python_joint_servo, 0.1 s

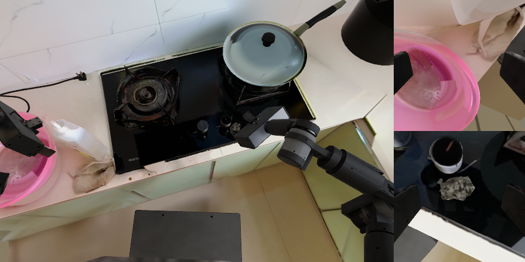R joints 152 -63 20 95 55 -70 -159, 488 -215 67, 37 34 -86, 67 -74 0, 78. L joints -137 -65 119 -114 -61 135 -14, 370 413 185, -2 -1 -100, -67 -74 3, 86. Camera 159 -76 832, 37 3 -93, 3 -100 -2
right.servo_j([2.656, -1.101, 0.350, 1.662, 0.962, -1.214, -2.771])
right.gripper.move(0.078)
left.servo_j([-2.400, -1.142, 2.082, -1.985, -1.070, 2.363, -0.247])
left.gripper.move(0.086)

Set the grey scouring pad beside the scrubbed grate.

right.servo_j([2.642, -1.119, 0.332, 1.626, 0.945, -1.183, -2.776])
